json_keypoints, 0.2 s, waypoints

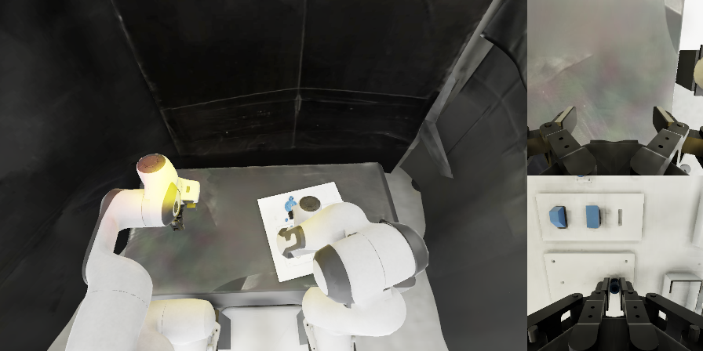R 296 -188 45, -7 -2 -100, 20 -98 0, 11. L 331 248 311, 1 2 -100, -100 3 -1, 85. Camera -85 -27 1222, 52 -1 -85, -5 -100 -2
{"right": {"points": [304.3, -185.6, 165.2, 293.1, -172.2, 45.5, 299.2, -203.0, 45.5]}, "left": {"points": [329.3, 245.6, 431.3, 278.2, 249.3, 310.8, 383.1, 246.4, 311.9]}}

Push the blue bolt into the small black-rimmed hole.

{"right": {"points": [301.6, -187.2, 161.2, 292.2, -179.0, 41.4, 296.1, -198.6, 41.4]}}
